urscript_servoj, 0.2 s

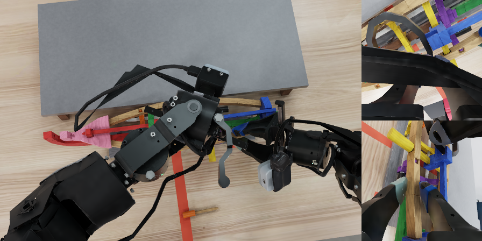R joints 18 37 -43 57 -39 2 58, 287 -104 93, 37 83 -42, 66 9 75, 16. L joints -48 -2 68 69 -44 30 75, 296 -34 116, 13 -9 -99, -48 -88 2, 7. Camera 130 14 824, 26 -3 -97, -12 -99 0
servoj([0.3060, 0.6427, -0.7462, 1.0025, -0.6854, 0.0305, 1.0149]) # right
rq_move(214) # right
servoj([-0.8366, -0.0413, 1.1881, 1.1984, -0.7742, 0.5302, 1.3155]) # left
rq_move(237) # left

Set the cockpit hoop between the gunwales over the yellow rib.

rq_move(241) # right
servoj([-0.8416, -0.0609, 1.2012, 1.2166, -0.7804, 0.4674, 1.3207]) # left
rq_move(255) # left
